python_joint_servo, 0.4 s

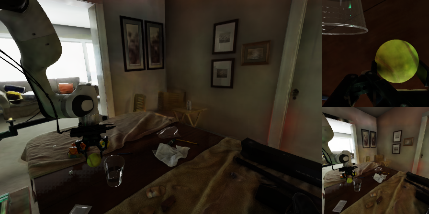R joints 32 19 0 -140 -8 154 -24, 390 249 62, -3 -8 -100, -91 41 -1, 62. Camera 203 -467 487, 63 73 -26, 76 -65 -2
arm.servo_j([0.567, 0.327, 0.006, -2.449, -0.136, 2.693, -0.425])
arm.gripper.move(0.062)

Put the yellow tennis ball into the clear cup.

arm.servo_j([0.656, 0.559, -0.060, -2.021, -0.249, 2.156, -0.336])
arm.gripper.move(0.022)
